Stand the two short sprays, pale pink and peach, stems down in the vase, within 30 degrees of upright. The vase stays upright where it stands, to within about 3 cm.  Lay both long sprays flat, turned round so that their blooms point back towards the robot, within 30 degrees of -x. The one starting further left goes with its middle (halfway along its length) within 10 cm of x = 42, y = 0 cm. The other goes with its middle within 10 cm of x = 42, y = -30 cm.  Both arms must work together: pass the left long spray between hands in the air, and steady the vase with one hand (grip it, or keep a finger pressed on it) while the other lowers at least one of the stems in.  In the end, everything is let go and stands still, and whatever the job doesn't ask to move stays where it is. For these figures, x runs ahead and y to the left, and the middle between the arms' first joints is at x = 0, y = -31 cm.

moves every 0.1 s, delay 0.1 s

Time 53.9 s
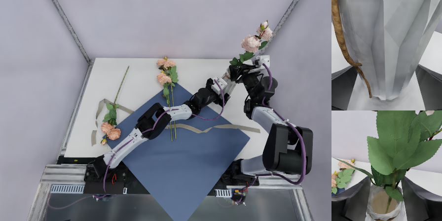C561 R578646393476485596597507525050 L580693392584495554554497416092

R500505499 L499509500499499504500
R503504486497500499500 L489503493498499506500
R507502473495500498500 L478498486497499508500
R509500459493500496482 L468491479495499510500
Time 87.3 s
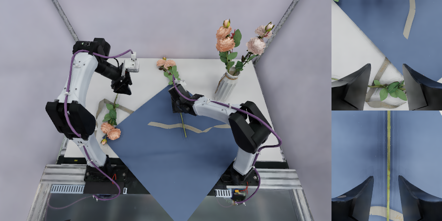C561 R513701370492578562599499514041 L460657368573568498503494400051

R503516499
R503517498
R504519498
R504517497
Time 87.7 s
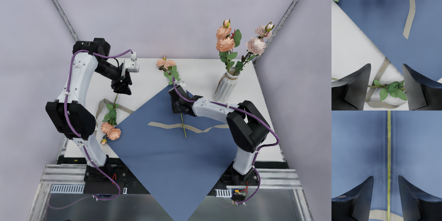C561 R513704370492578562599499514041 L460657368573568498503494400051

R504513498
R503510498
R504509498
R504509497
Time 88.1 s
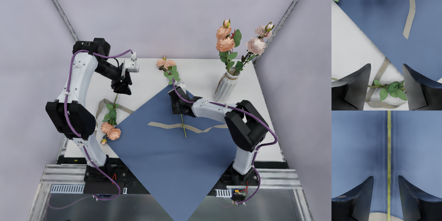C561 R513705370492578562599499514041 L460657368573568498503494400051

R504509497
R505509497
R505509497
R505509497
R505510496
R505509497
R504508497
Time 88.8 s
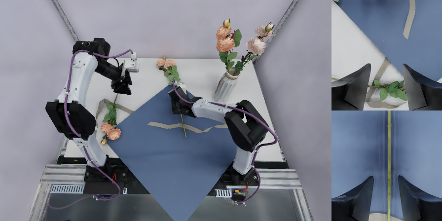C561 R513706370492578562599499514041 L460657368573568498503494400051

R502505499
R502505499
R503505499
R503505499
R503505499
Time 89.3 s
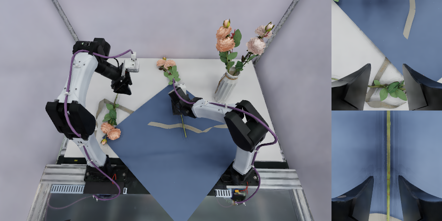C561 R513706370492578562599499514041 L460657368573568498503494400051

R502504499
R502504499
R503504499
R503504499
R502504499
R503504499
R503504499
R502504499
R502504499
R503504499500500500460
R503504499500500500460
